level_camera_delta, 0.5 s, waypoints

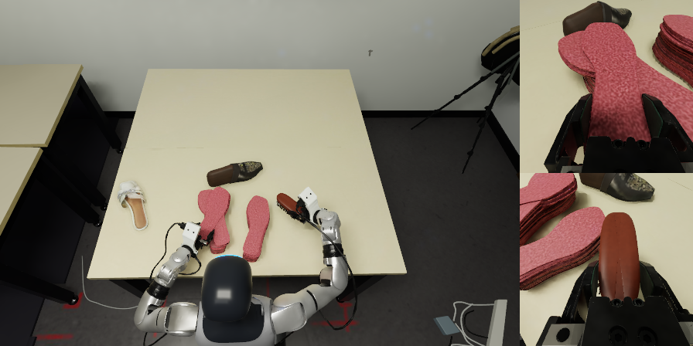R 141 981 488, -59 57 57, 70 0 72, 43. L -187 1045 432, 37 39 84, 91 3 -42, 57. Camera 1121, 1 84 55, 100 -2 0

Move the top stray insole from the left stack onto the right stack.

R488497497499498501482 L572476483496498501487
